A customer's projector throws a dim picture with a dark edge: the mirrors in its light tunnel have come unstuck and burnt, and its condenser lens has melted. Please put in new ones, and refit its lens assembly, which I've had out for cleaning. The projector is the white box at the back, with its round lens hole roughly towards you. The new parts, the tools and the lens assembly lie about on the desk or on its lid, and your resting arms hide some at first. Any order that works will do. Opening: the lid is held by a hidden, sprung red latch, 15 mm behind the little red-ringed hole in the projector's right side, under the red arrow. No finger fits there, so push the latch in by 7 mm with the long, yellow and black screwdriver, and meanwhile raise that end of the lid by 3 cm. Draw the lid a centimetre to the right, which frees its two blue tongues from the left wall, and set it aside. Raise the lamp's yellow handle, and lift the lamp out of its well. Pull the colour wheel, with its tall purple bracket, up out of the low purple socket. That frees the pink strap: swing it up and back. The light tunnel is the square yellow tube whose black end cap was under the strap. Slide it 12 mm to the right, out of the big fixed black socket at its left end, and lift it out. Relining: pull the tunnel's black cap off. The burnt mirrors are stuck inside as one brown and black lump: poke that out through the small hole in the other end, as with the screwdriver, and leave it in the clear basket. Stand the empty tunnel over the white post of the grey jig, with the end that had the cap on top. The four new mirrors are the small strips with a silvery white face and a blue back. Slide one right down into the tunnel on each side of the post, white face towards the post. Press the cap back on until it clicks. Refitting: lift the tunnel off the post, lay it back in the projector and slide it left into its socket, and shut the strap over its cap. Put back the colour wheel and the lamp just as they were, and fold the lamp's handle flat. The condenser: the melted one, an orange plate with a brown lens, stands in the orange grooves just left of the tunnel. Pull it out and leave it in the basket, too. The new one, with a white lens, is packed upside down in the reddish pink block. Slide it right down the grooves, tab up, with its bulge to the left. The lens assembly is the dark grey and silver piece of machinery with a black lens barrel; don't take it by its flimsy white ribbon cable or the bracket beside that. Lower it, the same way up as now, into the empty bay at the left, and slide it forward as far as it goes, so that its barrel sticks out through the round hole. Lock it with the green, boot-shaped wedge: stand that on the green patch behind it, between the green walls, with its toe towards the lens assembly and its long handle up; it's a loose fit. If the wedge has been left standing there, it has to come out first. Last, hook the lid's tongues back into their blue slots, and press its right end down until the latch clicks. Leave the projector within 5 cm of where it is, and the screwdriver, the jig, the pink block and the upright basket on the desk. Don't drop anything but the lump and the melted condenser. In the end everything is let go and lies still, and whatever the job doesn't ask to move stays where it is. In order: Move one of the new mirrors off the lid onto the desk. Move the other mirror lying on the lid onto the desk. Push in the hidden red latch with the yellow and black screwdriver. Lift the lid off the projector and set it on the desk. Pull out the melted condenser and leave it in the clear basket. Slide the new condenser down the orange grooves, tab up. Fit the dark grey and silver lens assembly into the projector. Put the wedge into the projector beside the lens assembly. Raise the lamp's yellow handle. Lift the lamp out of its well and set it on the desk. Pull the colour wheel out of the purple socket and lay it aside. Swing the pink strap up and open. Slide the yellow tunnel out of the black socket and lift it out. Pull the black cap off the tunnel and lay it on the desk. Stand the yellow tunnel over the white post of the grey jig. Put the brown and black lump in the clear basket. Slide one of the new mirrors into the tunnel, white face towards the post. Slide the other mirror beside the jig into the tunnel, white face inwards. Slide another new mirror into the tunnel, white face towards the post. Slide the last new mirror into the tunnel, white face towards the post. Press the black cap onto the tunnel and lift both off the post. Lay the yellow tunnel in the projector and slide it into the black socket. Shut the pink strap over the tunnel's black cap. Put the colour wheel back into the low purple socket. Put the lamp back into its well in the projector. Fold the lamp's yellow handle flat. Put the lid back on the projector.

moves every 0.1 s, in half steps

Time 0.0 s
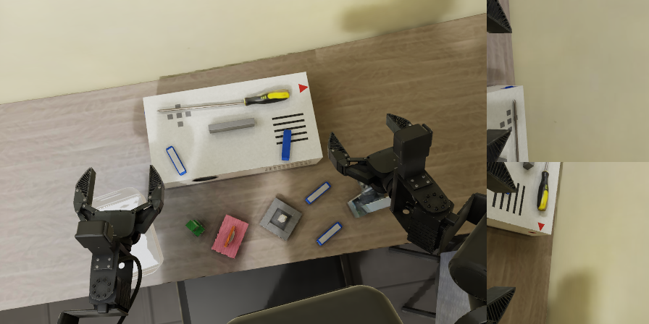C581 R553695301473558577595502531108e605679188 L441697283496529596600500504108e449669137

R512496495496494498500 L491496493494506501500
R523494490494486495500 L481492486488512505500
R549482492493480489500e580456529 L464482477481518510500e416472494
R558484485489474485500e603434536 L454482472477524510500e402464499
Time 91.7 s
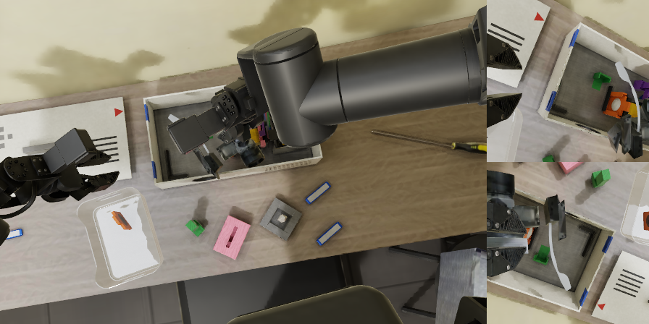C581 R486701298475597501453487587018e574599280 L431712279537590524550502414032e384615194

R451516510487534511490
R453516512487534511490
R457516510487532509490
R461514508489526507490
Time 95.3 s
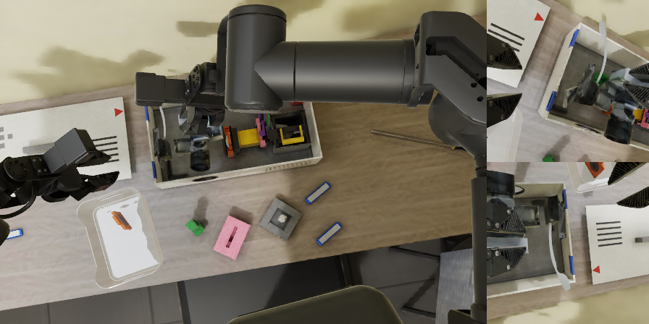C581 R470708303463593499497500600018e564616282 L431712279537590524550502414032e384615194

R498514502
R502516502
R502516500
R500516500
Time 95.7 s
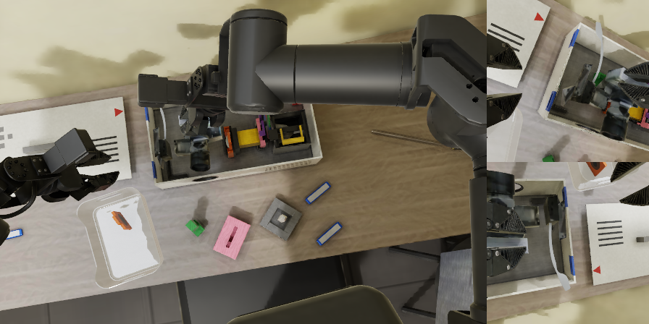C581 R469711304463593499497500600018e564618282 L431712279537590524550502414032e384615194

R500516500
R500514500
R502514500e502520498
R500514500e502520498
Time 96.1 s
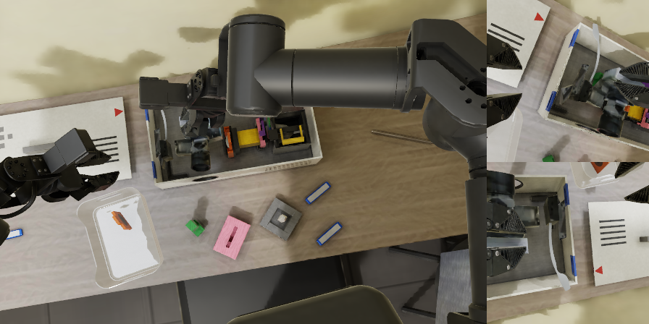C581 R469714304463593499496500600018e563620282 L431712279537590524550502414032e384615194

R500514496
R500514498
R500514502
R500516502
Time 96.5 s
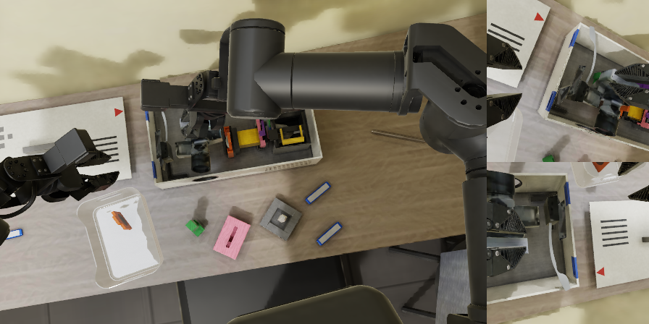C581 R469716304463593499497500600018e563622282 L431712279537590524550502414032e384615194

R500514500
R500514498
R502516498
R502516500
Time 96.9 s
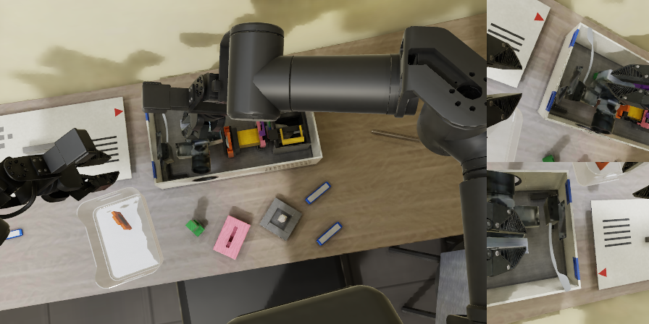C581 R469719304463593498497500600018e563624281 L431712279537590524550502414032e384615194

R500516500
R500514500
R500514498e502520498
R502514498e502520498
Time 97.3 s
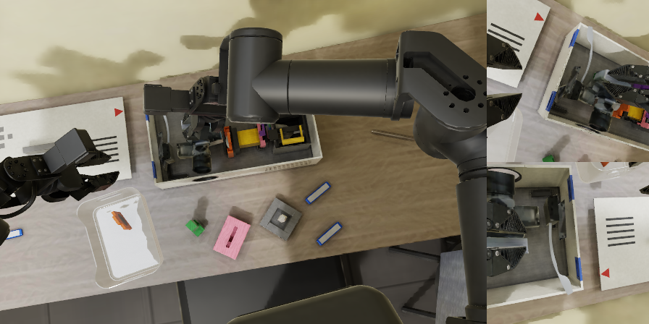C581 R469722304463593499496500600018e563627281 L431712279537590524550502414032e384615194

R500514496
R500514500
R500514502
R500516498
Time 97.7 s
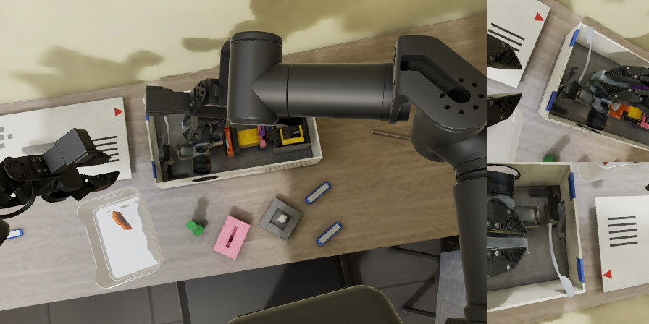C581 R469725304463593499497500600018e562629281 L431712279537590524550502414032e384615194

R500514498
R500514498
R500516498
R500516498
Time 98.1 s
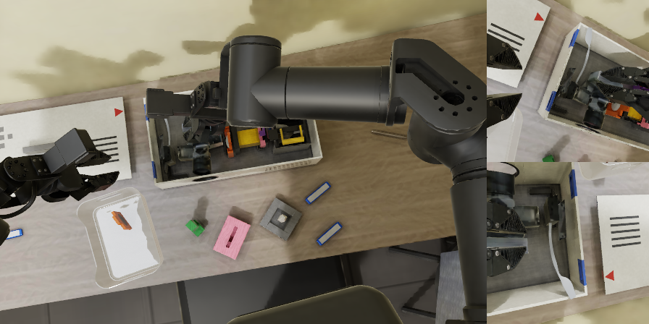C581 R469727304463593499497500600018e562630280 L431712279537590524550502414032e384615194

R502516498
R502514500
R500514500
R500510500e502516496
